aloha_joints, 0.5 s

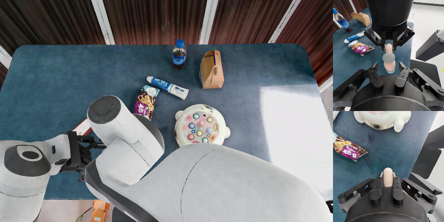R joints 14 14 29 -128 -11 140 76, 396 126 132, 0 0 -100, -94 -34 0, 26. L joints -18 -15 28 -164 -62 141 87, 370 202 145, 23 -63 -74, -94 -35 0, 67. Camera 207 -12 866, 43 3 -90, 6 -100 0
[-0.317, -0.267, 0.481, -2.856, -1.085, 2.457, 1.519, 0.79, 0.253, 0.252, 0.505, -2.226, -0.187, 2.439, 1.328, 0.31]

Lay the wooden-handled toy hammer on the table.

[-0.320, -0.262, 0.483, -2.853, -1.089, 2.454, 1.522, 0.00, 0.250, 0.253, 0.507, -2.226, -0.188, 2.439, 1.329, 0.00]
